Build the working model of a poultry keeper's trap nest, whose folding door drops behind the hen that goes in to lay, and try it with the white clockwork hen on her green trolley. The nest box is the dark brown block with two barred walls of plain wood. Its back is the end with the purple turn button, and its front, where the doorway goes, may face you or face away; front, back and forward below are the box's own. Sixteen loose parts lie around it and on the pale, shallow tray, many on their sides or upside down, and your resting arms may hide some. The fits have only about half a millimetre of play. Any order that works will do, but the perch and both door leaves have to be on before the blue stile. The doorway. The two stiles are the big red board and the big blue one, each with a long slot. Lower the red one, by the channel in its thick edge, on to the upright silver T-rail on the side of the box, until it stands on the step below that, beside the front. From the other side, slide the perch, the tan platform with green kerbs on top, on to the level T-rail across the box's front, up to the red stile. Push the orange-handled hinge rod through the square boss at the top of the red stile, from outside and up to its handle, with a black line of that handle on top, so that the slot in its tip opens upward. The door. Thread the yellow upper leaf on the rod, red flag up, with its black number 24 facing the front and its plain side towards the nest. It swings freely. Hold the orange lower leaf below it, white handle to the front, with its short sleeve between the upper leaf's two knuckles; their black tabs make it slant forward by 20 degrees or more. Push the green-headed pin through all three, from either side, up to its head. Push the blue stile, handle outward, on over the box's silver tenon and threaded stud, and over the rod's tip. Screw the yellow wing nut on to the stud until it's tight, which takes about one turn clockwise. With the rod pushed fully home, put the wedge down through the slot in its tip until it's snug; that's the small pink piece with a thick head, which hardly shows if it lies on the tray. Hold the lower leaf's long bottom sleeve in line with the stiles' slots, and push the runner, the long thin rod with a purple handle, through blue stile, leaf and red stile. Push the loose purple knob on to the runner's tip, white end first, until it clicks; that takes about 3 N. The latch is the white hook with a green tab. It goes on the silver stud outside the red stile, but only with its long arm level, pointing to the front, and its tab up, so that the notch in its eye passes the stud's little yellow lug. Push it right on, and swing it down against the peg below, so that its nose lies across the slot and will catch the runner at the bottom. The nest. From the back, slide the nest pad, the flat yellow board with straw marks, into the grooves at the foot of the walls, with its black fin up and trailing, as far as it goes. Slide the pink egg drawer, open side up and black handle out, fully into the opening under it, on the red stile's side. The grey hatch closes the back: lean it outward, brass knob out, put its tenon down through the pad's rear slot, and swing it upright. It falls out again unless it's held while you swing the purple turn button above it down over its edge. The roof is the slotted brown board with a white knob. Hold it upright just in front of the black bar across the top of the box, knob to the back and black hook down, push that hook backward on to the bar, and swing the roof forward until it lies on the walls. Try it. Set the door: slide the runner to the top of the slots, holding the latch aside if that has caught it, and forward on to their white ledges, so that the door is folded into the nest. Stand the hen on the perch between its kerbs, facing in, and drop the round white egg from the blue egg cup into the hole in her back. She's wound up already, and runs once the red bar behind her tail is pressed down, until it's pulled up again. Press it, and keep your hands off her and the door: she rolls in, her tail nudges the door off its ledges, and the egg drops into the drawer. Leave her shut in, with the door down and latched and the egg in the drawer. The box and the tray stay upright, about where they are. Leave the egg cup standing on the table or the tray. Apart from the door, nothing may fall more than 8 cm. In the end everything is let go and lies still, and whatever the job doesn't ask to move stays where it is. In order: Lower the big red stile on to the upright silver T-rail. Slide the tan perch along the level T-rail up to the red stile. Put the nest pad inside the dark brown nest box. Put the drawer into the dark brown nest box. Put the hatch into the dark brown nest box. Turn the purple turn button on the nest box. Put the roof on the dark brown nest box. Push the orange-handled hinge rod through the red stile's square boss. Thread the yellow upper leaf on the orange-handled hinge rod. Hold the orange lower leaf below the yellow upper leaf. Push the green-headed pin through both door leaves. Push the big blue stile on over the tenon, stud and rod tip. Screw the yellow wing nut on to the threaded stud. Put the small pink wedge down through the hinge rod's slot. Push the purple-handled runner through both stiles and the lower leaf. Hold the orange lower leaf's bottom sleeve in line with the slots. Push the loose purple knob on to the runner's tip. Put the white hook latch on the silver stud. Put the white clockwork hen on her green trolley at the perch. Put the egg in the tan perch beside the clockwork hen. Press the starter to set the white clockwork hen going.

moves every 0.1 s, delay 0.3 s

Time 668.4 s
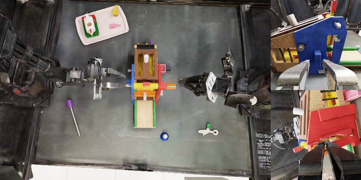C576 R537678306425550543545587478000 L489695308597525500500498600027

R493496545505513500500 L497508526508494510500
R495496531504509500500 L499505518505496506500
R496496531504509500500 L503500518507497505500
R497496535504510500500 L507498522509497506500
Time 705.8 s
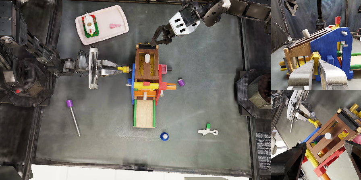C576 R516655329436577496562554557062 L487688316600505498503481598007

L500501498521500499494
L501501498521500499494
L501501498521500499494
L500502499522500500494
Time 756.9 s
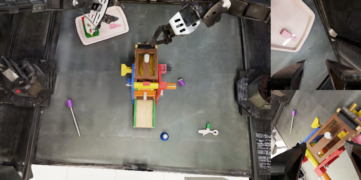C576 R516655329436577496562554557062 L484690378555576533459560431042

L490509500484486504500
L489508500484485505500
L489508500484484505500
L488506500485484505500
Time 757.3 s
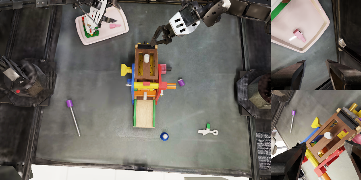C576 R516655329436577496562554557062 L480694379547584525470542415042

L487506500486484506500
L487506500486484506500
L487505500486483506500
L487505500487483506500
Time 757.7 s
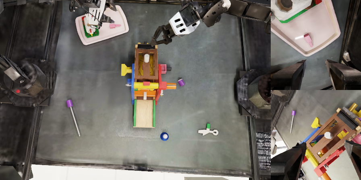C576 R516655329436577496562554557062 L476697379538591517486524404042

L488504500489485506500
L491503498492490505500
L495503499495493503500
L498504499497495502500
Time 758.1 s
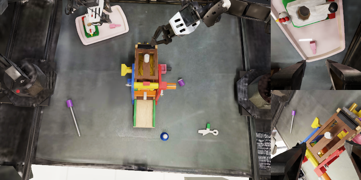C576 R516655329436577496562554557062 L472700379529595509504509400042

L499505499497496501500
L499506499497496501500
L499506499497496501500
L499502500498496500500
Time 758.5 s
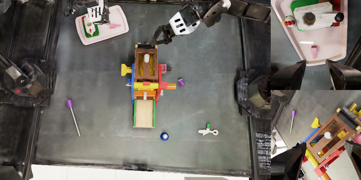C576 R516655329436577496562554557062 L470702379525596507509505401042

L500500499498497500500
L500498499
L500497499
L500497499
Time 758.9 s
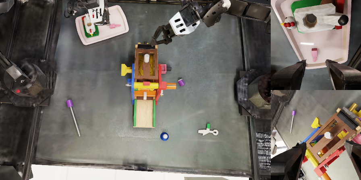C576 R516655329436577496562554557062 L470704379524597506511503401042

L500497499
L500497499
L500498498
L499498498
L500498499
L499498498
L499498499
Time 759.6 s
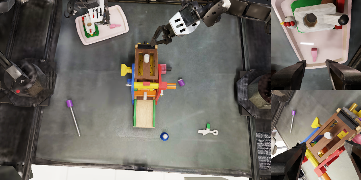C576 R516655329436577496562554557062 L470704379524597505512502401042

L500498499
L500498499
L500498499
L499498498
L500498499
L500498498
L500498499
L500498499
L500498498
L501498498
L500498499
L500498498
L500498499
L500504498
L501509497
L502513496
L501516494
L500514493
L501512493
L501511493
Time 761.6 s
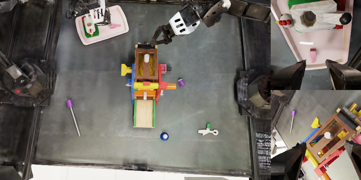C576 R516655329436577496562554557063 L471707380525597506514503401042

L501511492
L501511492
L501511492
L500508492
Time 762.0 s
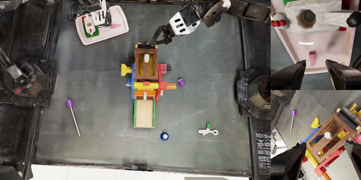C576 R516655329436577496562554557063 L472711381525597506514503401042

L499506492
L500506492
L500507492
L499507492
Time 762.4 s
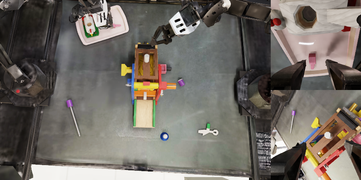C576 R516655329436577496562554557063 L472713381525597506515503401042

L499505492
L499504492
L499502492
L499501492
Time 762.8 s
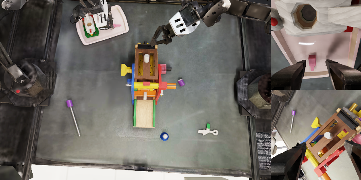C576 R516655329436577496562554557063 L472714381525597506515503401042

L499502492
L499502492
L499502492
L499502492
L499502492
L499501492
L499501492
L499501492
L499502492
L499501492
L498501493
L499501492
L499501492
L499501492
L499501493
L498502492
L499500494
L499500495
L500500495
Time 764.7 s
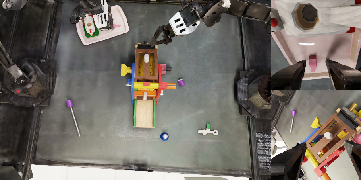C576 R516655329436577496562554557063 L472715380525597506514502401042

L499500495
L499500495
L499500495
L499500495
L500500495
L499501493
L499502493
L500501493
L499501494
L500500495
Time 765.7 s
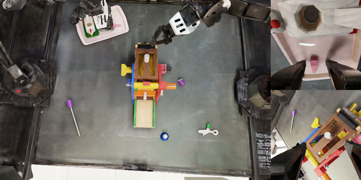C576 R516655329436577496562554557063 L472716379524597505514502401042

L499500495
L499500495
L500499496
L499500496
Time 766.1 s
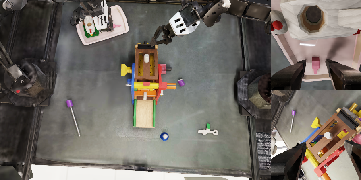C576 R516655329436577496562554557063 L472716379524597505514502401042

L500500496
L500500496
L500499496
L499500496
L500499496
L500499496
L499500495
L499500495
L499500495
L500499496
L500499496
L500499496
L500500496
L500499497
L500500496
L500500496
L500500496
L500500496
L500499496
L500500500
L500500500
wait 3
L500499501500500500460
L500499501500500500460
L501499501501500500473
L501499502501500500486
L500499502501500500486
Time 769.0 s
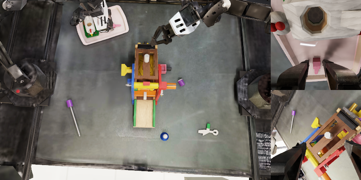C576 R516655329436577496562554557063 L472716378524597505514501401015

L500499502500500500486
R514498495 L501491501
R529495490 L501483501
R536494488499500500500 L502478502501501499490
R531494485495502502500 L505469501503505497490
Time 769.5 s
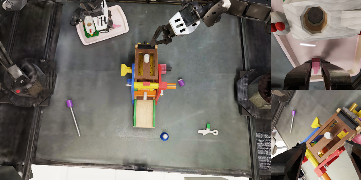C576 R517655329436577496562554557063 L472716378524597504513501401015

R525497481491504502500 L507465498503509496490
R511496478486507504500 L509462494503515494490
R501496478482508505500 L510462490504518494490
R495495479480509506500 L510462488504519493490
